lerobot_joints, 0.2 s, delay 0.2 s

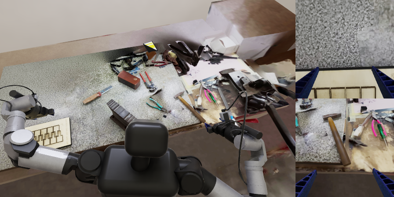R joints 39 -65 -58 -122 -106 57 -114, 337 -429 126, 76 29 -59, 35 -94 0, 103. L joints 86 111 74 -66 120 61 98, 349 640 66, 33 11 -94, 31 -95 0, 103. Camera -172 -22 1075, 57 0 -82, 4 -100 2
{"right_j1.pos": 39.5, "right_j2.pos": -64.7, "right_j3.pos": -57.8, "right_j4.pos": -122.2, "right_j5.pos": -105.5, "right_j6.pos": 56.9, "right_j7.pos": -114.3, "right_grip.pos": 100, "left_j1.pos": 85.8, "left_j2.pos": 111.2, "left_j3.pos": 73.9, "left_j4.pos": -66.2, "left_j5.pos": 119.6, "left_j6.pos": 60.6, "left_j7.pos": 97.8, "left_grip.pos": 100}

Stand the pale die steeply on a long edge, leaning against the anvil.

{"right_j1.pos": 39.5, "right_j2.pos": -64.7, "right_j3.pos": -57.8, "right_j4.pos": -122.2, "right_j5.pos": -105.5, "right_j6.pos": 56.9, "right_j7.pos": -114.3, "right_grip.pos": 100, "left_j1.pos": 90.6, "left_j2.pos": 113.9, "left_j3.pos": 70.4, "left_j4.pos": -64.7, "left_j5.pos": 125.2, "left_j6.pos": 54.3, "left_j7.pos": 100.7, "left_grip.pos": 100}
